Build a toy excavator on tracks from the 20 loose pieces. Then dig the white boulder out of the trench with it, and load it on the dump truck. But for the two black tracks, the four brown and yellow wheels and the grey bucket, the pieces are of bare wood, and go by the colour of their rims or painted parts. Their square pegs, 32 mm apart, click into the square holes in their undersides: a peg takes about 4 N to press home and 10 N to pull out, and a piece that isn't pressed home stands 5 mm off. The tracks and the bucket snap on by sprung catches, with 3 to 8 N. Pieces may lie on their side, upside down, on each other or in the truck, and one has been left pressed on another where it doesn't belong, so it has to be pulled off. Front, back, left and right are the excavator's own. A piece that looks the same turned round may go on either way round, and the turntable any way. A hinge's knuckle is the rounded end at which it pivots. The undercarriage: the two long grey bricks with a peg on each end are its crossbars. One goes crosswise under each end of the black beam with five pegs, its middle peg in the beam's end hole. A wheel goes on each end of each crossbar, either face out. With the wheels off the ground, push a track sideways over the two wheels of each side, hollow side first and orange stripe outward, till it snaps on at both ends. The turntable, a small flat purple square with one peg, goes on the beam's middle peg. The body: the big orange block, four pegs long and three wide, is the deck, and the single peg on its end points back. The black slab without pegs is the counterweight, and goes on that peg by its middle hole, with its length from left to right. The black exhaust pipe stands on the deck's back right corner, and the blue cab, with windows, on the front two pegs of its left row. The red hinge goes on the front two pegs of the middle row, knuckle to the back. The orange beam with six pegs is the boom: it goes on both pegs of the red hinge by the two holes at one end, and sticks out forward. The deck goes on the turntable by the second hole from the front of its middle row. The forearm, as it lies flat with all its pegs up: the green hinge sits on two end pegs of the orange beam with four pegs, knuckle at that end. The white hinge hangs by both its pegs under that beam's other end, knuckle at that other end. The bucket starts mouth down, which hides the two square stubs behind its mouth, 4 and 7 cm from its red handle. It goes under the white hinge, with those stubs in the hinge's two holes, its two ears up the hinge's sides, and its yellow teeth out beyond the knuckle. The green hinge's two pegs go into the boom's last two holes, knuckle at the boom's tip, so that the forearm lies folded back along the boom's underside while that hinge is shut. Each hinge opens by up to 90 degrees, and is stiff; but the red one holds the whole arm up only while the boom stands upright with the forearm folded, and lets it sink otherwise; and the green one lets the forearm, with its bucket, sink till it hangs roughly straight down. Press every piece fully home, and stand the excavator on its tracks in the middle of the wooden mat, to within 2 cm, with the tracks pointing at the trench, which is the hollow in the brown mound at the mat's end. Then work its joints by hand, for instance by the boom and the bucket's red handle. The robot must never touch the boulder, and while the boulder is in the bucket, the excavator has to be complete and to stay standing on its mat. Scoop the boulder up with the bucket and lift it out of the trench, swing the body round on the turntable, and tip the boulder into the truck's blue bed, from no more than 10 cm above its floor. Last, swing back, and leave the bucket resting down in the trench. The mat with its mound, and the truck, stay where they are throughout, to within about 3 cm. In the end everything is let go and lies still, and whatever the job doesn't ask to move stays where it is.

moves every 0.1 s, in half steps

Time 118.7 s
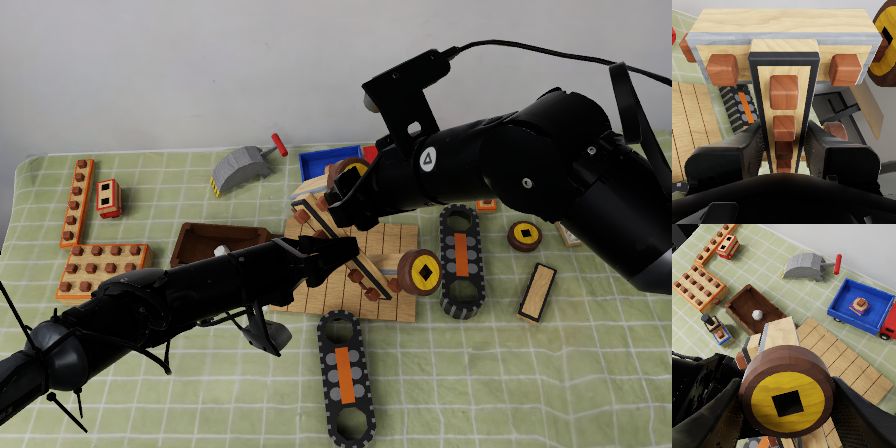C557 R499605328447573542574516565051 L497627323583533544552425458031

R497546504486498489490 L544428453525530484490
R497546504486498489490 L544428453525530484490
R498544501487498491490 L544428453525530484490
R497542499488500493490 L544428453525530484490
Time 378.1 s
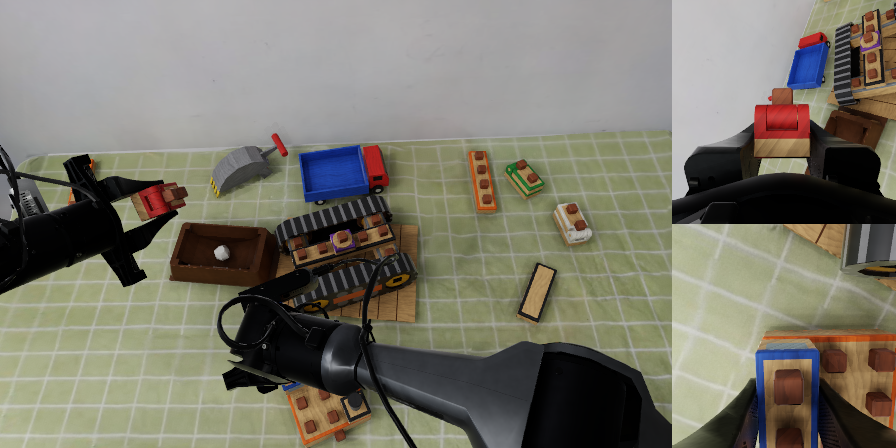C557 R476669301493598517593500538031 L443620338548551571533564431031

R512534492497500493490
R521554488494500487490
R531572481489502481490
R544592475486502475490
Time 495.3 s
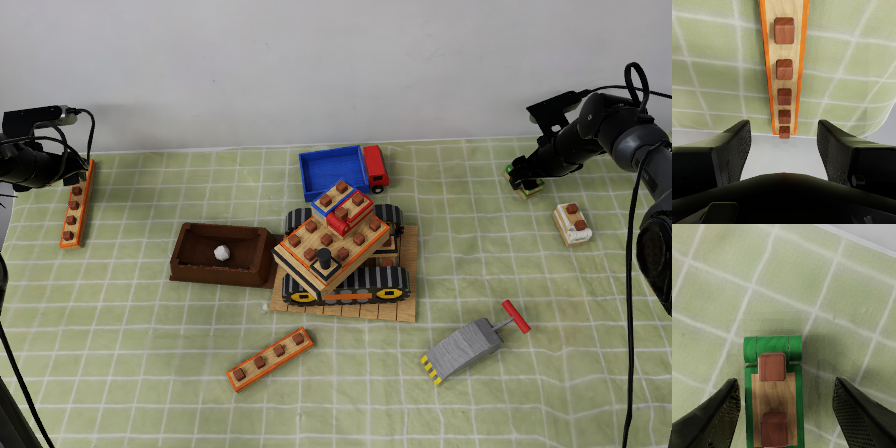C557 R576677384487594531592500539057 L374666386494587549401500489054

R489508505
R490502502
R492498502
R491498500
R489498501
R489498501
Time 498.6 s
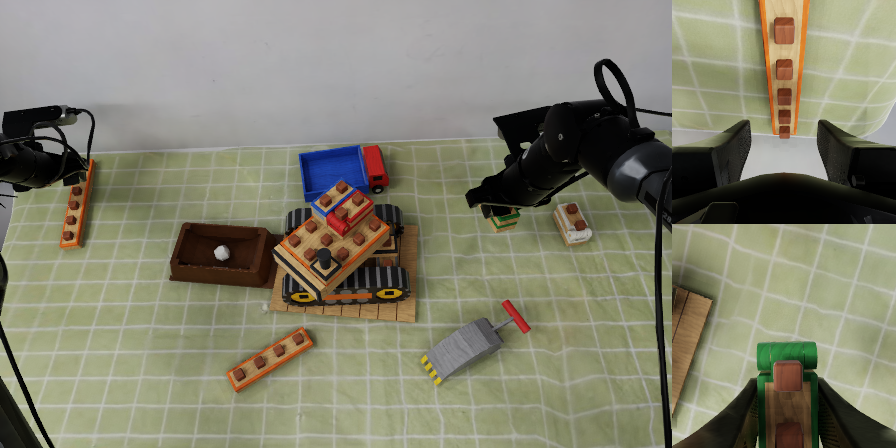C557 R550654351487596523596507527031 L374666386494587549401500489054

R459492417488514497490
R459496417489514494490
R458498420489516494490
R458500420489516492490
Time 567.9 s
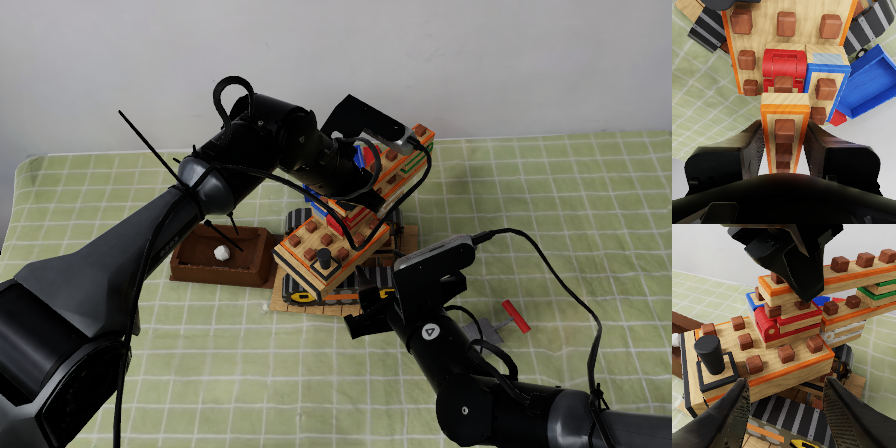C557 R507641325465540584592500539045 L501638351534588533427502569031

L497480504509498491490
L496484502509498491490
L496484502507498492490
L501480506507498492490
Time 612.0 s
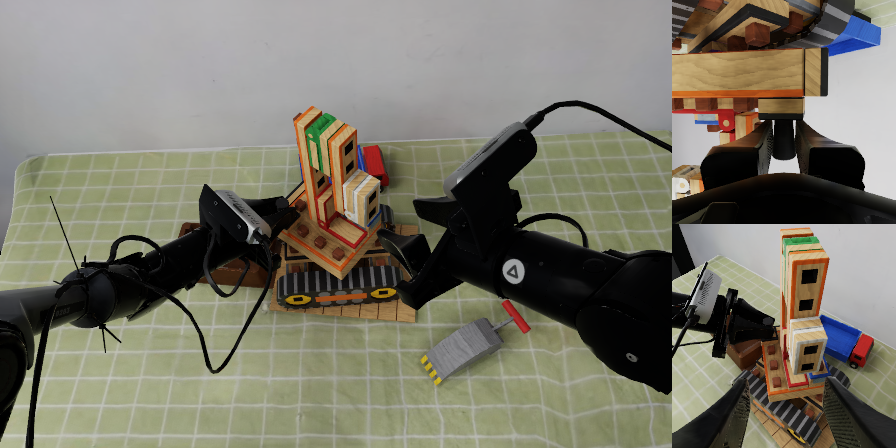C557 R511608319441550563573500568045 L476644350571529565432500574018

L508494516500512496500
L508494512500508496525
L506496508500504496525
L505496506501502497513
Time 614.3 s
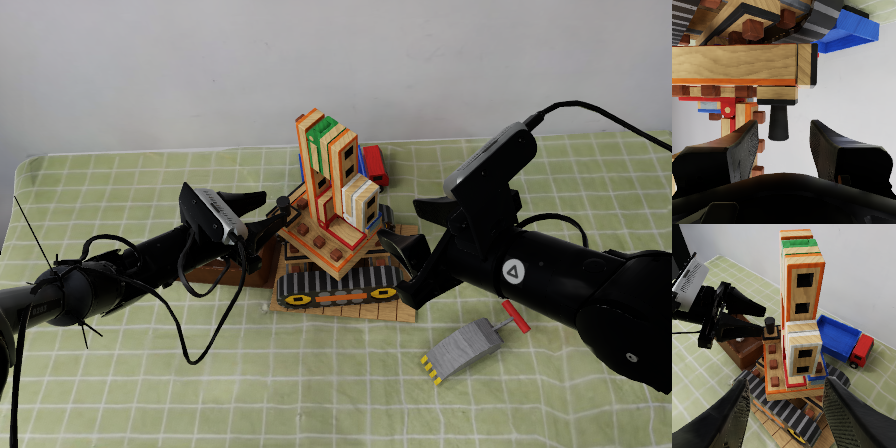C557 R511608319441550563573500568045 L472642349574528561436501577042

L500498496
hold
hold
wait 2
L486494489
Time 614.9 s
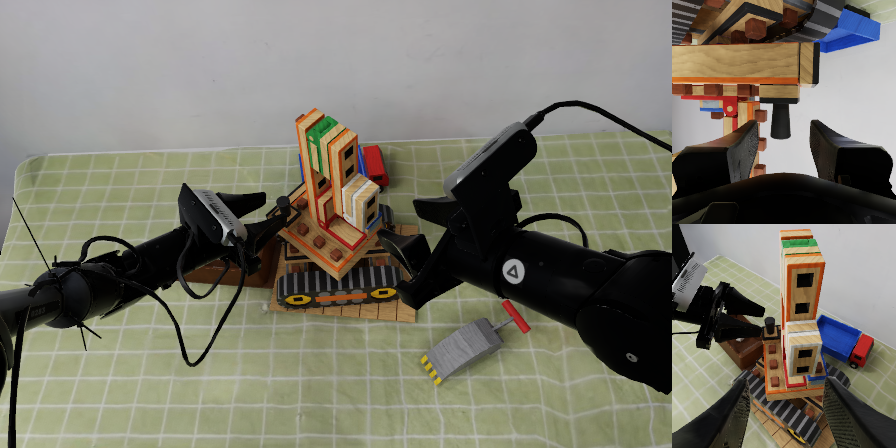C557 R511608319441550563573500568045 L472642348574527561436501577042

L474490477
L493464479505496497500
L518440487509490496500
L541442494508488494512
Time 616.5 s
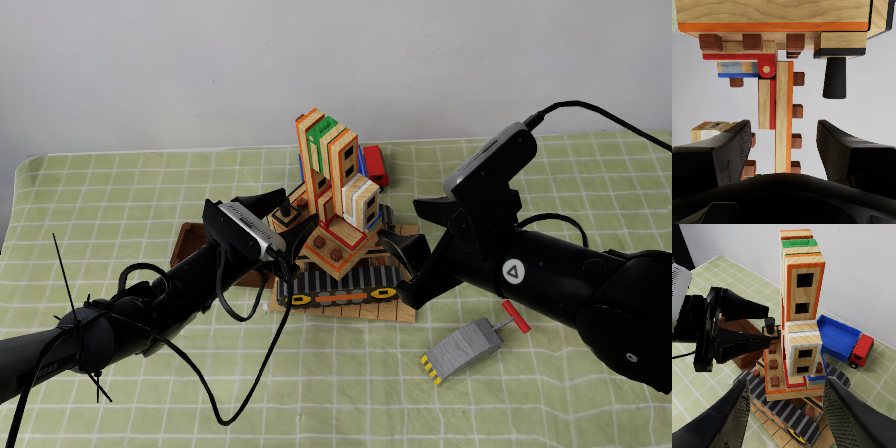C557 R511608319441550563573500568045 L482633342567517572427500568053

L504512503
L504510503
L504510503
L505510502
L503508501
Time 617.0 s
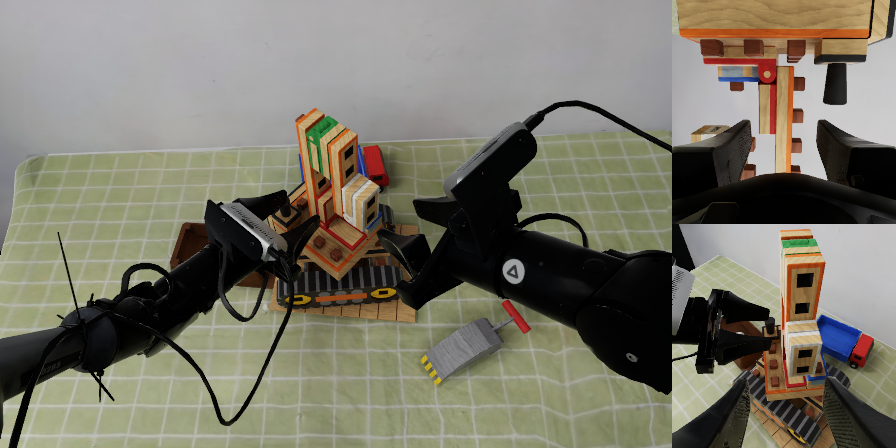C557 R511608319441550563573500568045 L483634342567518572427500568053

L503504501
hold
hold
hold
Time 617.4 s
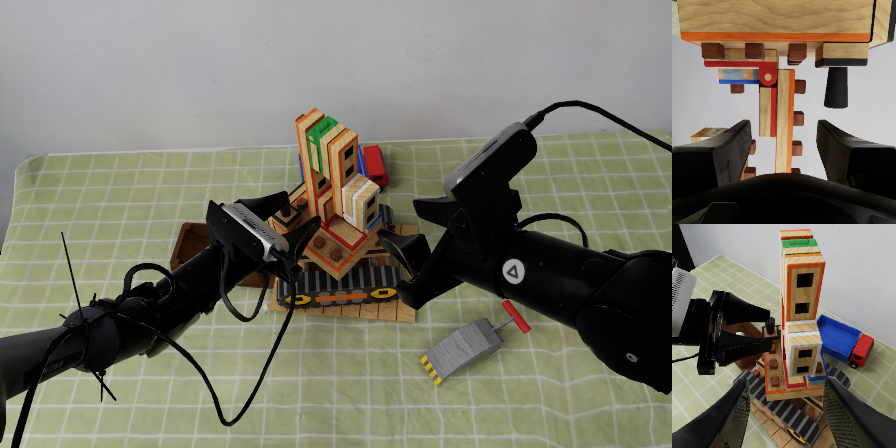C557 R511608319441550563573500568045 L483635342567519572427501568053

hold
L511502515501498502500
L522504523
L525504530
L515504524
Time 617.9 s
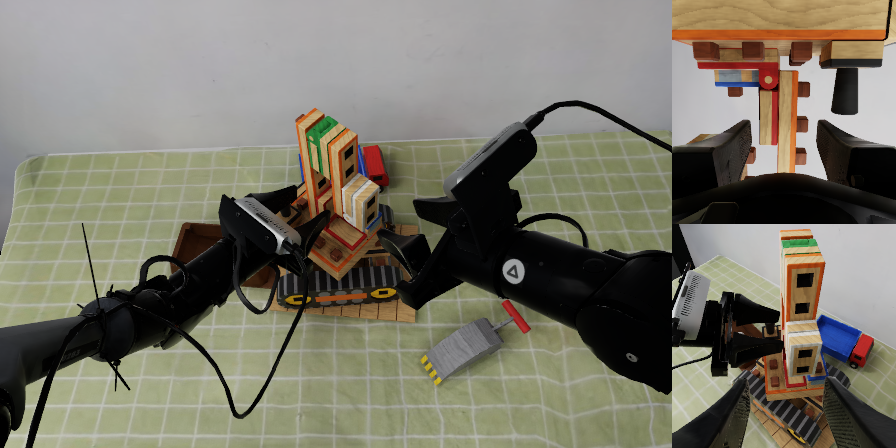C557 R511608319441550563573500568045 L486635345567518572427500568053

L511504519
L512504516
L513504518
L513504518
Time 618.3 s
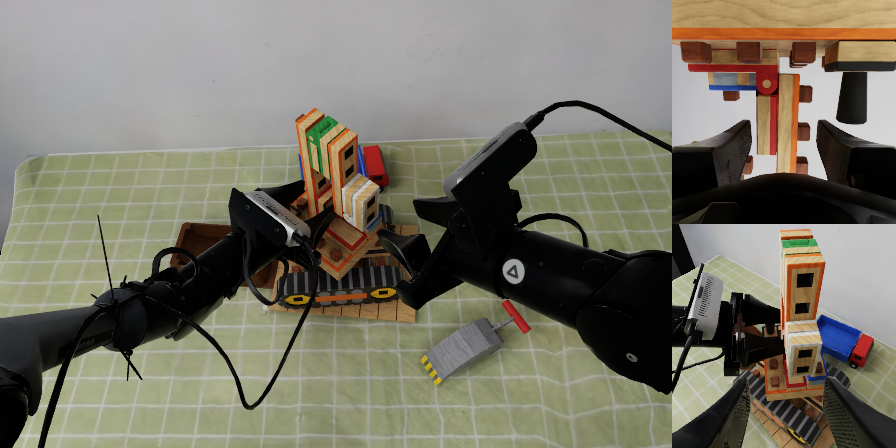C557 R511608319441550563573500568045 L488636348567518572427500568053

L507502514
L506502513
L509502514
L508504512
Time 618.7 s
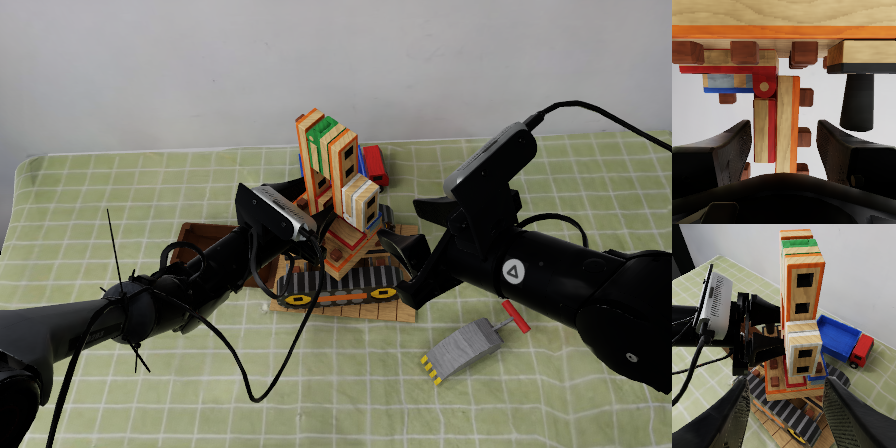C557 R511608319441550563573500568045 L490636350567518572426500568053

L504502509
L501502506
L500500504
hold
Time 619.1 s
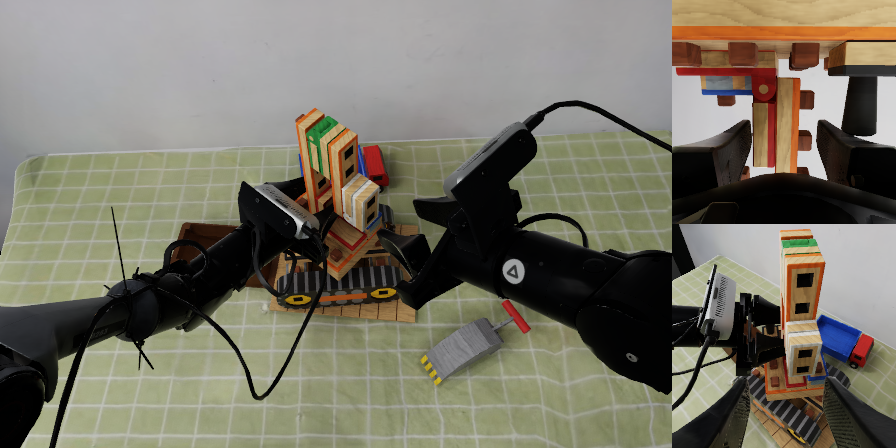C557 R511608319441550563573500568045 L490636350567518572426500568053

hold
hold
hold
hold
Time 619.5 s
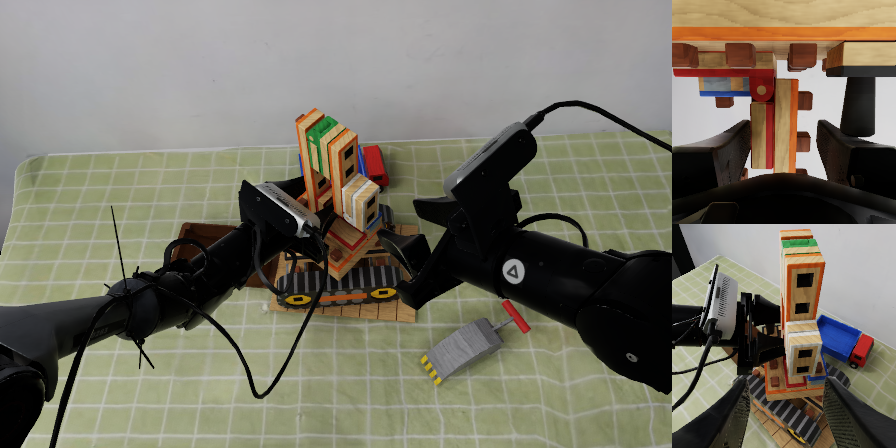C557 R511608319441550563573500568045 L490637351566519572426500567053

hold
L500500500500500500477
L500500500500500500477
L500500500500500500489
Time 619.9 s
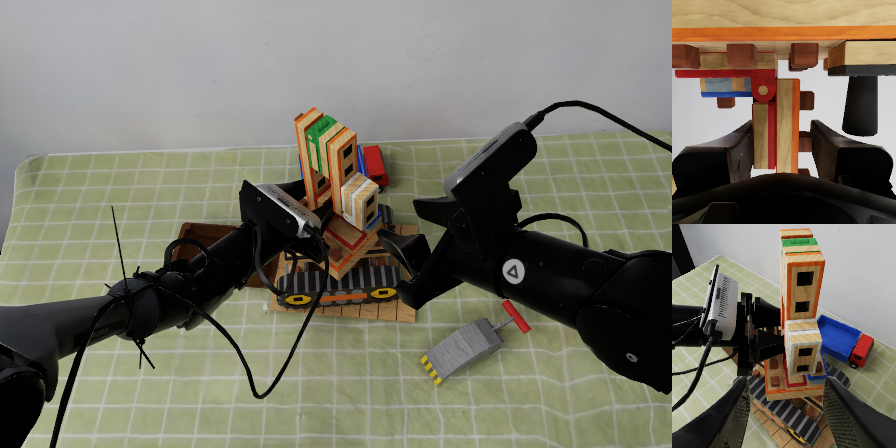C557 R511608319441550563573500568045 L490637350566519572426499568042

L498500501500500500490
L498500501500498500490
L501484502505500496490
L503468501509502491490
L505444502516502486490
L509420505522502481490
L511422504520504482490
L511426504520508482490
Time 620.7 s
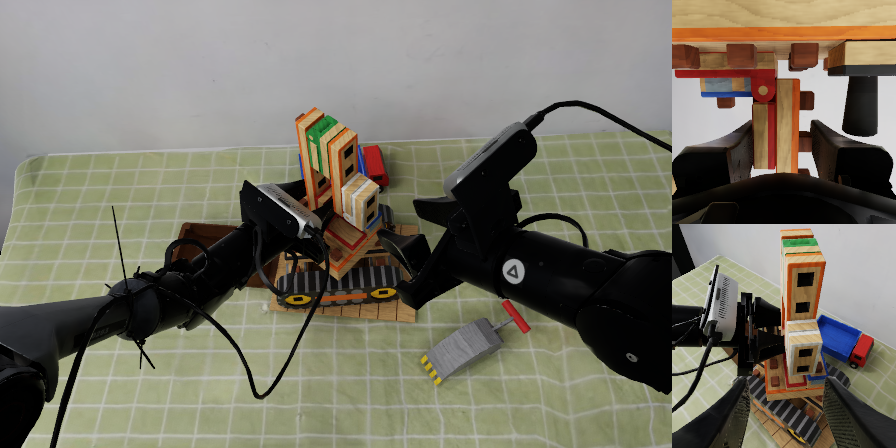C557 R511608319441550563573500568045 L490637350566519572426499568042

L512428503518512483490
L519428502518518483490
L521430501518520483490
L522430501518522483490
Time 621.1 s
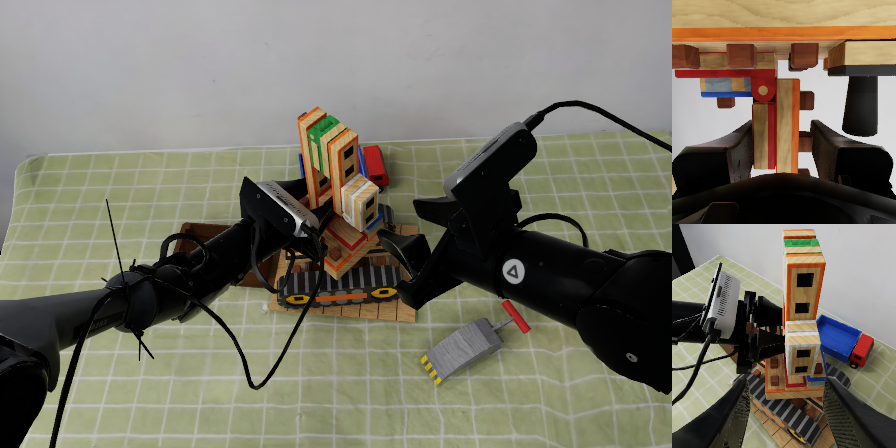C557 R511608319441550563573500568045 L491637351571519568431499572042

L522430499517522483490
L522432499517520483490
L519436498514514482490
L516442497514510482490
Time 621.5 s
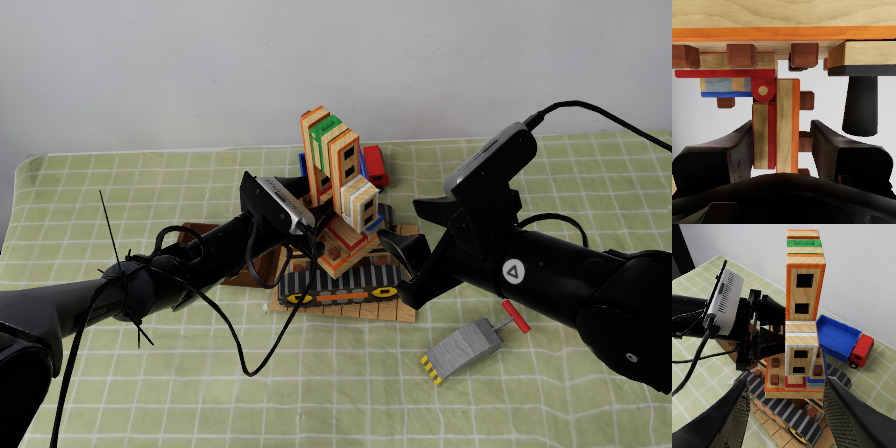C557 R511608319441550563573500568045 L492637351575519564435499576042

L512454497511506486490
L510462498507506488490
L510470498507504490490
L507476497505504491490
L507480497504504494490
L507484497504504494490
L505490497502502495490
L505496496500502496490
L505498496499502498490
L505498496
L505498496
L505498496
L505498496
L505498496
L503498496
L503498496
L503498496
L503498496
L503498496
L503498496
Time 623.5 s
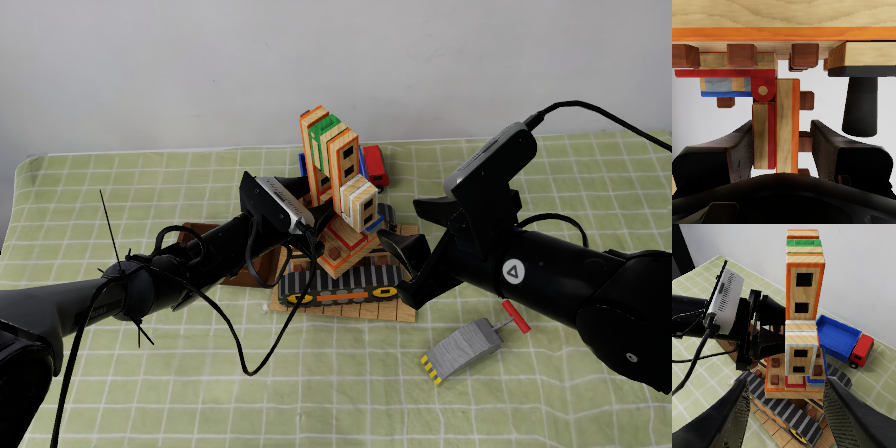C557 R511608319441550563573500568045 L492637351575519564435499576042

L504498498
L504498498
L504498498
hold
L504498498
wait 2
R501508502494504501522
R504518503486508502522
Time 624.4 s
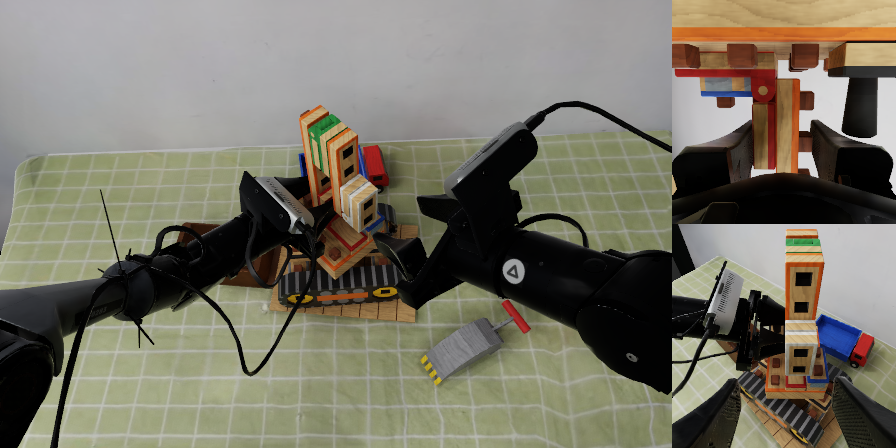C557 R511608319441550563574502568061 L492637351575519563435500576042

R507532506474514506510
R511546508465518505500
R513554509460524503500
R512558507458526504500
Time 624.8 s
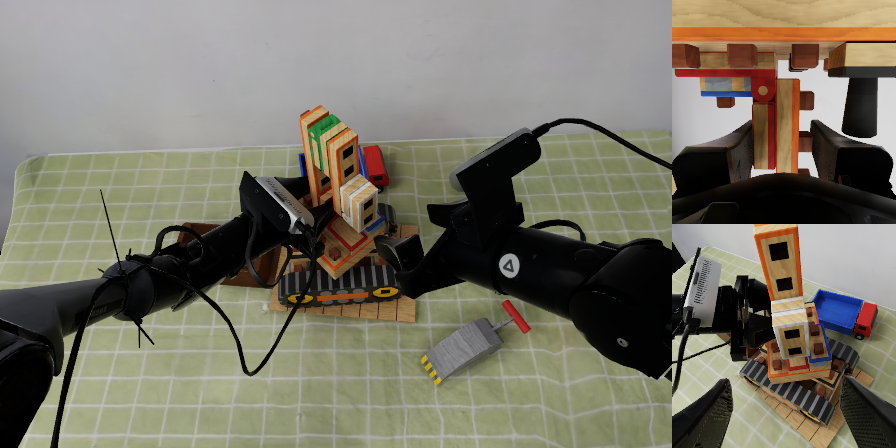C557 R513613320445558560580516558066 L492637351575519563436500576042

R513556505458528504500
R516556506460528503500
R520554504461528501500
R520554506462528500500
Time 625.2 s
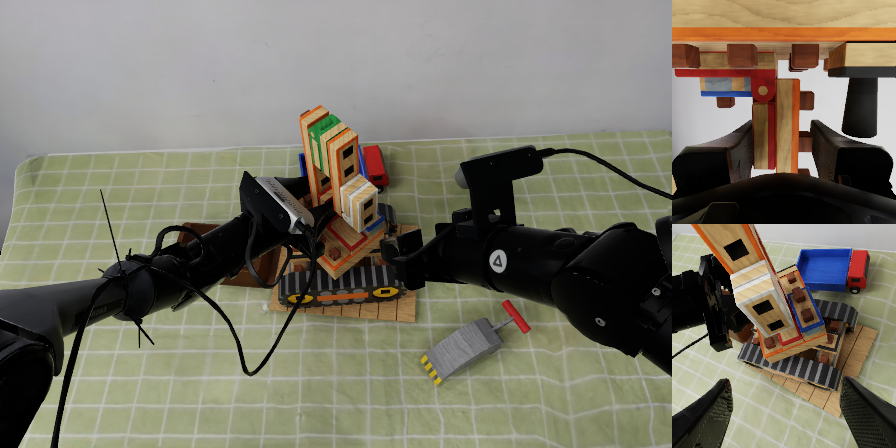C557 R516620320452569554587530539066 L492637351575519563436500576042

R522554505462530500500
R523556502462532500500
R525556502464532499500
R526556499464534499500
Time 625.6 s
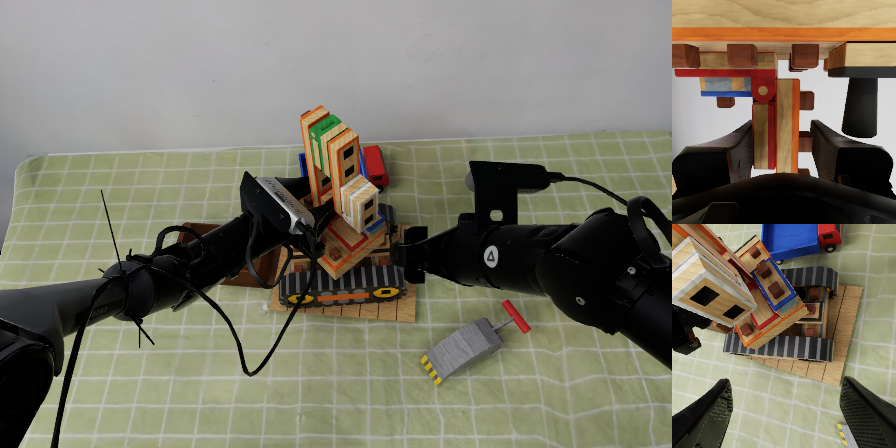C557 R519627321460578548591537516066 L492637351575519563436500577042

R526556499466534498500
R528558498465534496500
R530558497467536496500
R531558496469536495500
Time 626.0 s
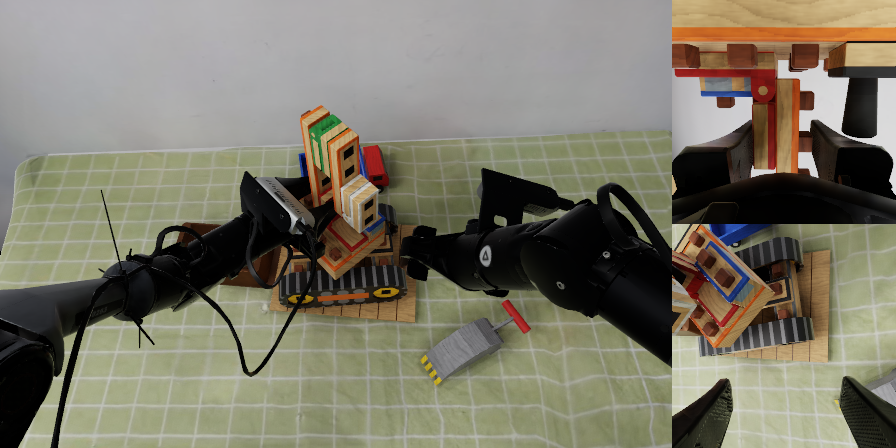C557 R523634320468586540592539491066 L492637351575519563436500577042

R531558495469538495500
R532558494469538495500
R533558491470538492500
R534558488470538492500
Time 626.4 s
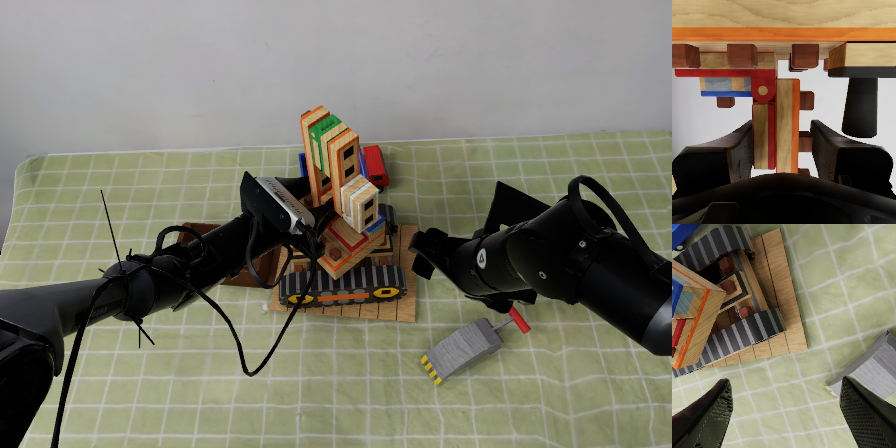C557 R526641319475591534588535469066 L492637351575519563436500577042

R536560488471538489500
R537560485471538489500
R540560481473538489500
R541560479473540489500
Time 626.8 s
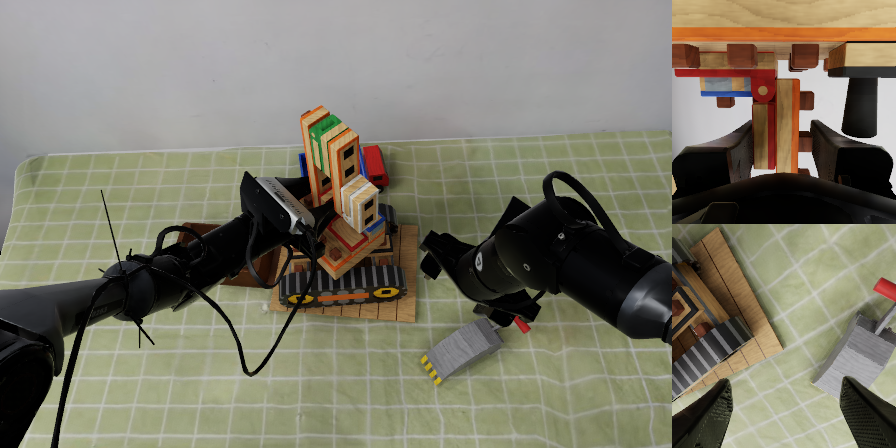C557 R531648318485596525578527443066 L492637351575519563436500577042

R544562475472540487500
R545564473471540485500
R534548478478528486500
R533544476481524487500
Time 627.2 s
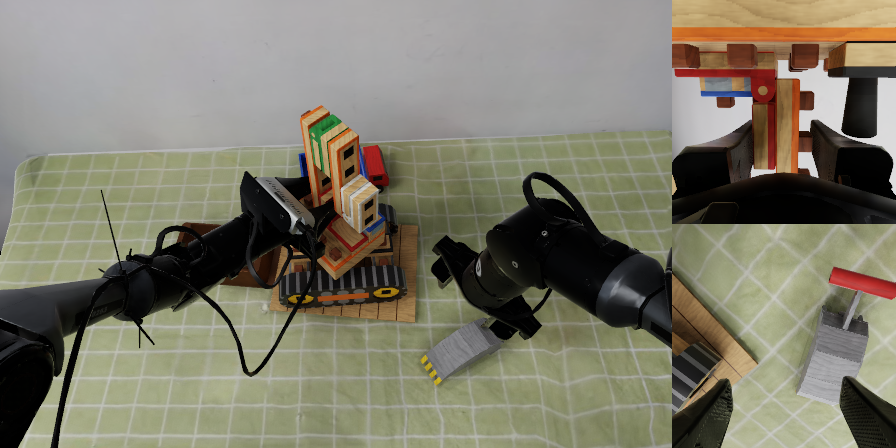C557 R536655316493598517565517426066 L492637351575519563436500577042

R533540476481522487500
R533542476481524487500
R527534478483518488500
R526530479486514489500
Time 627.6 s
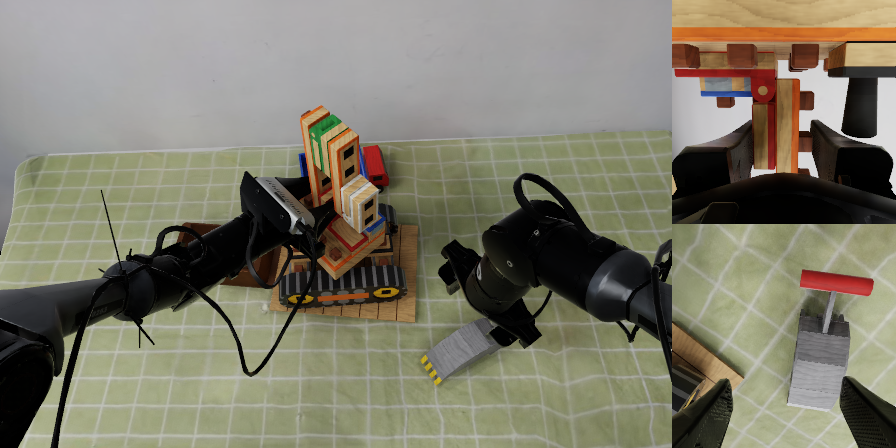C557 R538658315497599512556511418066 L492637351575519563436500577042

R526528479486512489500
R525530477486512489500
R527530477486514489500
R527530477485514487500
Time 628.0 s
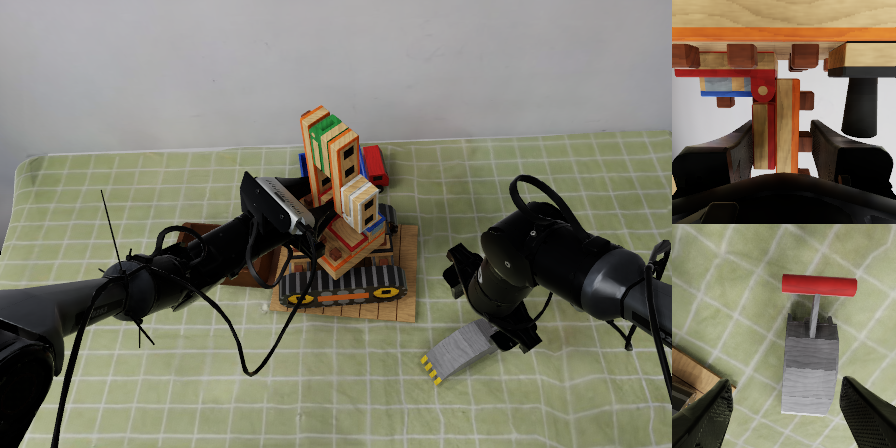C557 R540660314500600509551507414066 L492637351575519563436500577042

R525528477486512489500
R522524481489508490500
R518520483489504492500
R517518483489502492500
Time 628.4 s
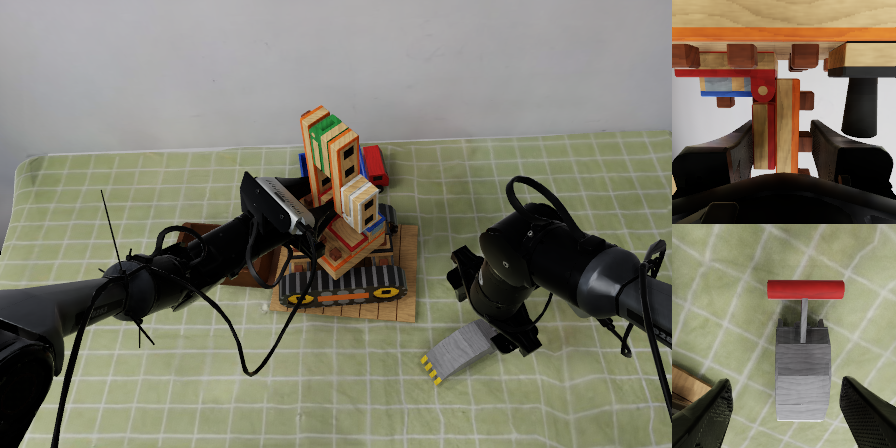C557 R541661313502600506547505412066 L492637351575519563436500577042

R517516483489500492500
R515516484492500493500
R513514485492500493500
R510512489493500494500
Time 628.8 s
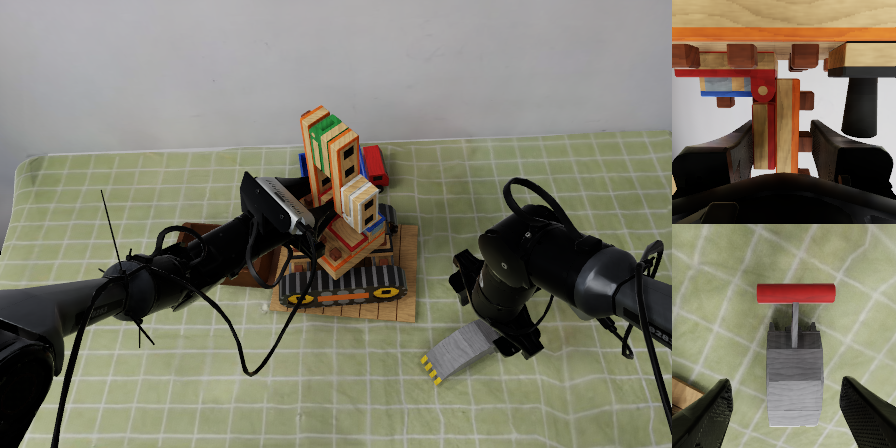C557 R542663312504600504547502412066 L492637351575519563436500577042

R507508492
R505504496
hold
hold
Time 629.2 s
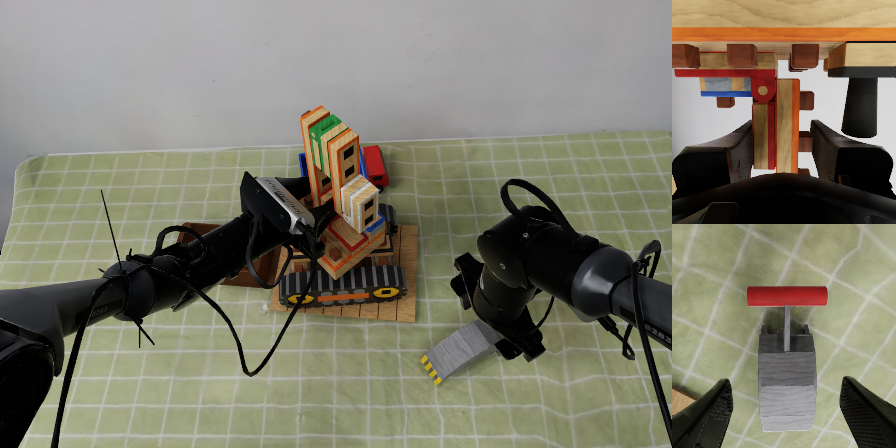C557 R543663311505600502546500411066 L492637351575519563436500577042

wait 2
R502514499
R502526499
R503540501503502501500
R500544509
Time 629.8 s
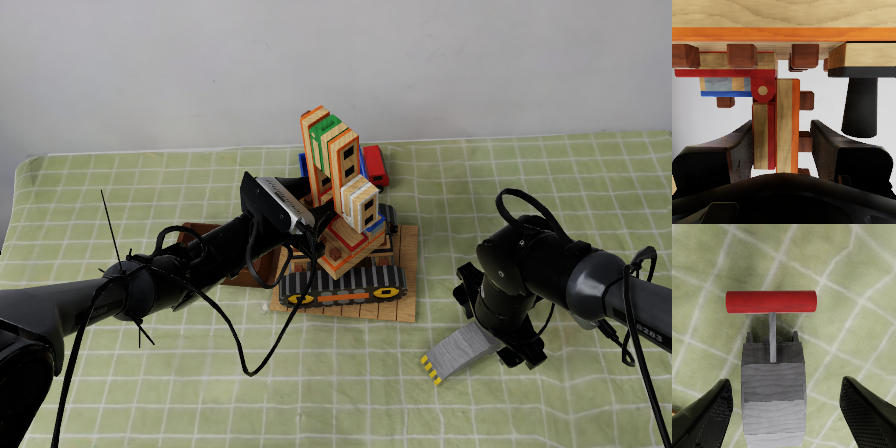C557 R544668309507600500546497411066 L492637351575519563436500577042

R499540512506502504500
R496526511506502504500
R496520511505502502500
R495518509
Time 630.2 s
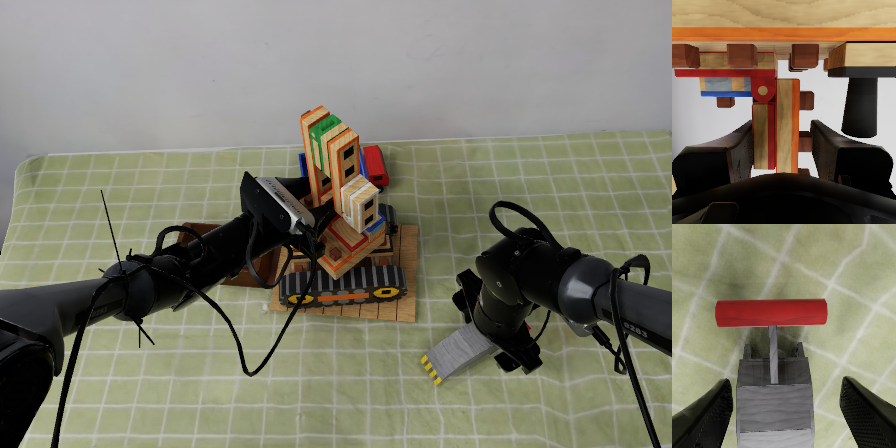C557 R545673310507600501545497411066 L492637351575519563436500577042

R495520509
R493520510
R493514510
R493512510
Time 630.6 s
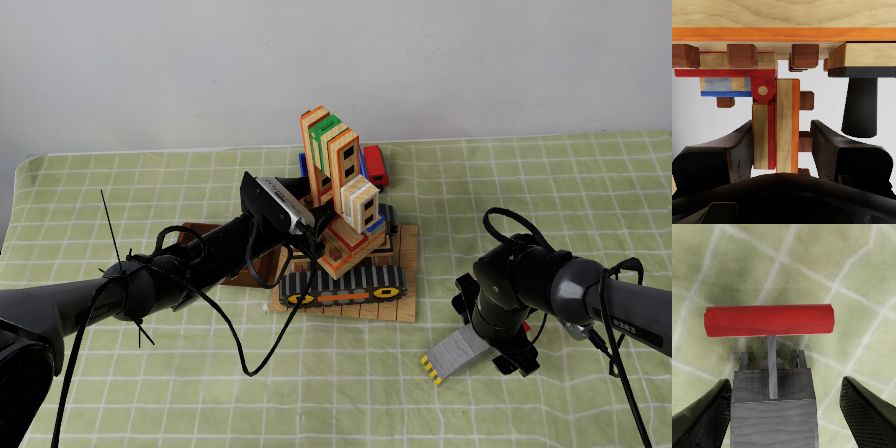C557 R545676310507600501545497411066 L492637351575519563436500577042

R495514509
R495514509
R495508509
R495504509
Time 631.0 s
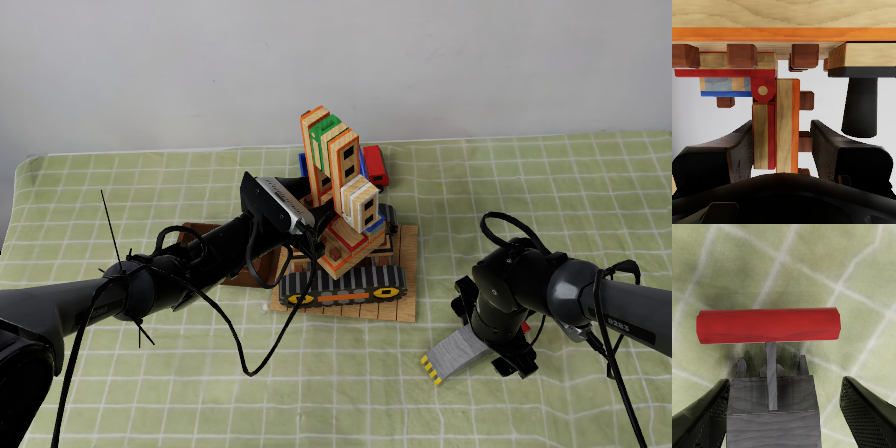C557 R545677310507600500545497411066 L492637351575519563436500577042

R494500507
R494500507
R494500507
R493500508
R494500507
